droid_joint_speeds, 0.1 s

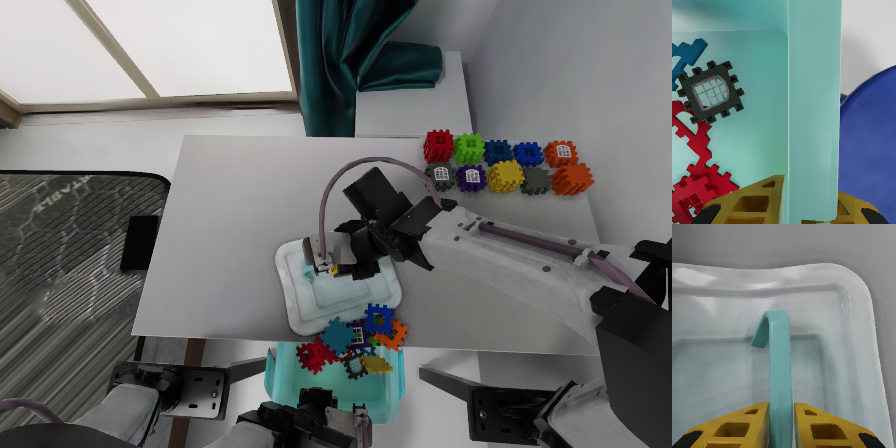R joints 44 111 65 -21 -31 -59, 236 37 45, -12 60 -79, 95 30 8, 11. L joints -100 111 29 11 -6 -10, -30 26 -81, 5 -34 -94, -100 -3 -5, 3. Camera 95 5 613, 36 5 -93, 6 -100 -3

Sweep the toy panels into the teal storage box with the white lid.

[0.00, 0.00, 0.00, 0.00, 0.00, 0.00, 1.00, 0.00, 0.00, 0.00, 0.00, 0.00, 0.00, 1.00]
